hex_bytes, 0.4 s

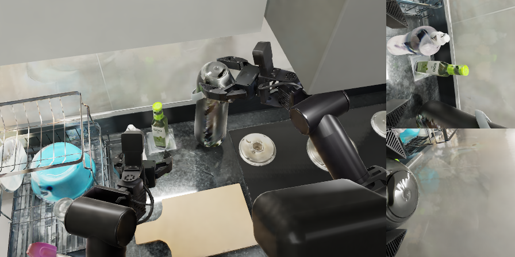R 33 723 695, -84 25 48, 49 -1 87, 100. L -130 845 507, 1 59 81, 100 -1 0, 103. Camera 1068, 0 82 57, 100 0 0

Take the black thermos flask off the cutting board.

5E98938E47DE7FC8296AC800800800800800800000
